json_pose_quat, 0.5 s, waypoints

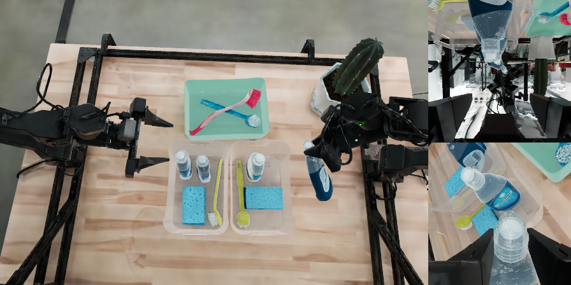R 7 -207 190, -10 65 -75, 76 -43 -48, 26. L -3 141 221, -1 -97 -26, 100 -2 0, 79. Camera -221 19 939, 30 1 -95, 5 -100 0
{"right": {"position": [0.007, -0.207, 0.190], "rotation": [0.338, -0.840, -0.411, -0.104], "gripper": 0.026}, "left": {"position": [-0.003, 0.141, 0.221], "rotation": [0.428, 0.567, 0.556, -0.432], "gripper": 0.079}}

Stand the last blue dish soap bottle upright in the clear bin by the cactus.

{"right": {"position": [-0.006, -0.160, 0.252], "rotation": [0.451, -0.635, -0.532, -0.334], "gripper": 0.000}, "left": {"position": [-0.002, 0.141, 0.221], "rotation": [0.430, 0.567, 0.556, -0.430], "gripper": 0.080}}
